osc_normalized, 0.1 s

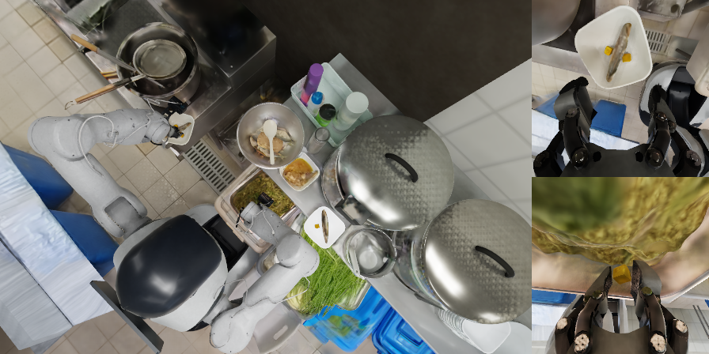R 255 -58 -92, -8 -1 -100, 9 -100 0, 26. L 295 454 123, 19 19 -96, 14 -98 -17, 74. Camera 297 -85 1348, 10 9 -99, 70 -72 1

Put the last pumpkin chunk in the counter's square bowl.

[0.000, 0.000, 0.000, 0.000, 0.000, 0.000, 0.69, 0.000, 0.000, 0.000, 0.000, 0.000, 0.000, -0.24]
